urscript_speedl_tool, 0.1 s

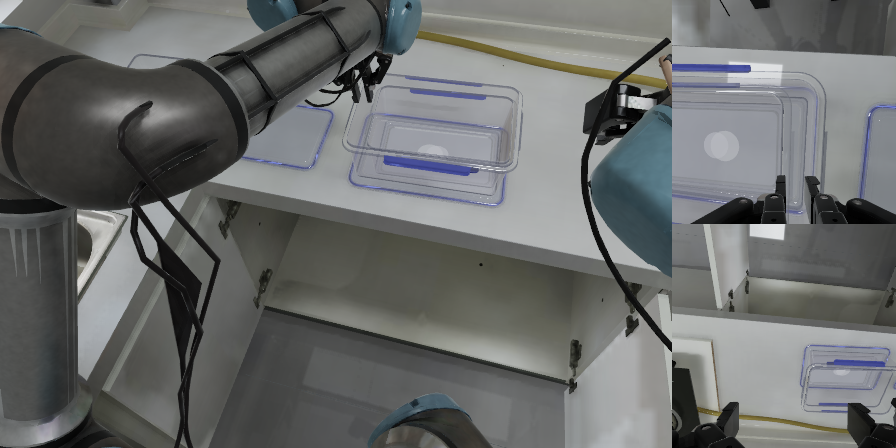R 270 395 348, 9 87 49, -98 0 19, 87. L -1 669 731, 16 99 -3, -97 16 20, 19. Camera 813, -6 83 56, 100 7 0

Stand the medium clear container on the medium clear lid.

speedl(in_tool([0.000, 0.000, 0.000, 0.00, 0.00, 0.00]), a=5) # right
rq_move(0) # right
speedl(in_tool([0.003, 0.007, 0.002, 0.00, -0.04, -0.01]), a=5) # left
rq_move(199) # left
